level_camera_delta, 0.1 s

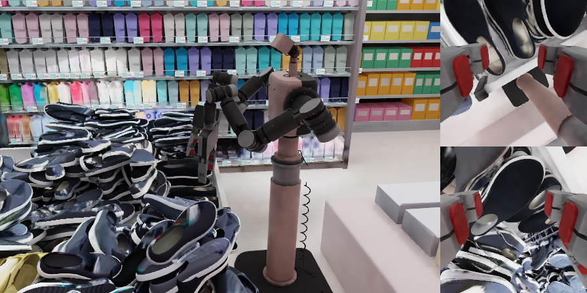R -111 730 1835, -21 94 -25, 77 -1 -64, 106. L -63 747 1664, -6 96 27, 38 -23 90, 85. Camera 1015, 0 34 94, 100 0 0

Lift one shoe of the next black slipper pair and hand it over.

R517485506504483500500 L500500500500500500501
